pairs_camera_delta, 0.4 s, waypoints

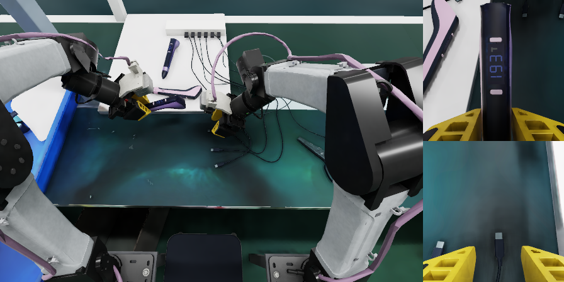R 12 -49 607, -63 36 69, -2 -89 46, 38. L -180 -92 572, 63 23 74, 20 87 -44, 23. Camera 563, 0 -45 -89

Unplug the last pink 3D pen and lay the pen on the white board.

R: position x=+70 y=+13 z=-18 rotation rx=-1.3 ry=+6.3 rz=+7.5 grip=+1 | L: position x=-20 y=-58 z=+18 rotation rx=-1.5 ry=-10.3 rz=-21.1 grip=-23
